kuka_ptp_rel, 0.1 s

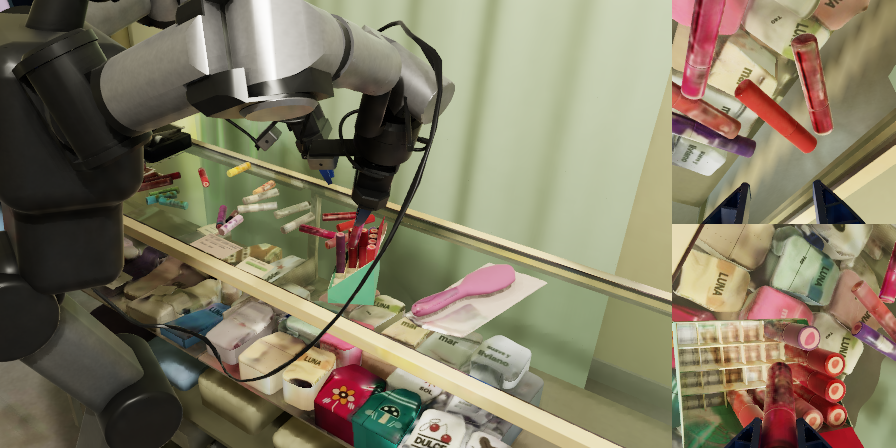R joints 64 -130 -62 -100 44 -57 -37, 379 -248 150, 3 42 -91, 63 69 34, 16. L joints -109 44 -98 -89 -82 -49 60, 468 -11 114, 27 -25 -93, 62 78 -3, 29. Camera -156 -1016 648, 47 74 -48, 84 -54 -1

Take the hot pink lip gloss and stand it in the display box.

R: PTP_REL {A1 0.46, A2 -0.34, A3 0.11, A4 0.04, A5 -0.01, A6 0.58, A7 -0.22}
R: GRIP(0.0)
L: PTP_REL {A1 0.15, A2 -1.08, A3 -0.11, A4 1.71, A5 0.55, A6 -1.03, A7 0.05}
L: GRIP(29.5)
